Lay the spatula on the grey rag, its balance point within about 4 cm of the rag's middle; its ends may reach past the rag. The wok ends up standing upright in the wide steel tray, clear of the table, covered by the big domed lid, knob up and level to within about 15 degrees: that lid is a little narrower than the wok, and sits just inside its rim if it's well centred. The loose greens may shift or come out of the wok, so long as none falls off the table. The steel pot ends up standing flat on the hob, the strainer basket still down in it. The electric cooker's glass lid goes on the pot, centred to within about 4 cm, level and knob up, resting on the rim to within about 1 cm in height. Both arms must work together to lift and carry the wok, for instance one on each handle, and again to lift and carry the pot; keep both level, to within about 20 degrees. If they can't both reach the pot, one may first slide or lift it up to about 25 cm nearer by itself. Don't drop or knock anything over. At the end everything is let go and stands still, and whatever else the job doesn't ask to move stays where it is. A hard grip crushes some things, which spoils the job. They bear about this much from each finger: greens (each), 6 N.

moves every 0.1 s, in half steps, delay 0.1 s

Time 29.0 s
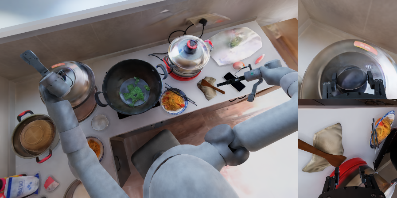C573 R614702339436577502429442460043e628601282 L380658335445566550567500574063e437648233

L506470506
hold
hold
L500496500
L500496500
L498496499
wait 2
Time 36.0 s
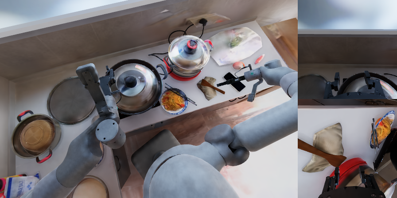C573 R614702339436577502429442460043e628601282 L455615315467526591593495535053e421620204

hold
hold
hold
hold
L500504500e500498500
L505514503500498496500e501496503
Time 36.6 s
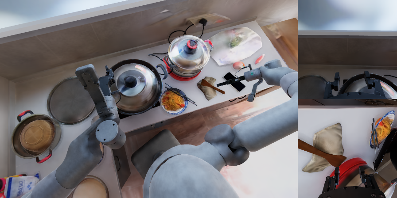C573 R614702339436577502429442460043e628601282 L455616315467526591593495535053e421619203

L510528503500498493500e503494506
L518542506498498492500e506492510
L519554507499496490500e508490514
L519564507498494487500e510488515
L517574503499492486500e511486516
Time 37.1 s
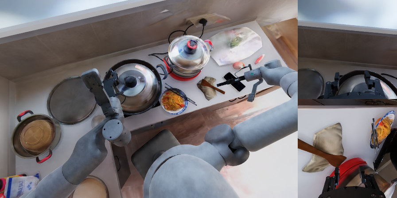C573 R614702339436577502429442460043e628601282 L458627317466529589591485539053e422617205

L513582498499490486500e511484516
L508590491497488485500e513482517
L502592485497486485500e515482518
L494594478497484485500e514482520
L488594472498482487500e515482518
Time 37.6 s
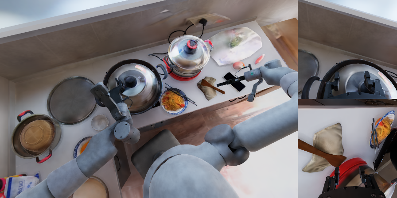C573 R614702339436577502429442460043e628601282 L459649314460535585581471550053e425613209

L481590465498480487500e517482519
L474584461500480488500e516482516
L467578457499478490500e515484514
L465570454500480493500e515484514
L465560454501480494500e513484510
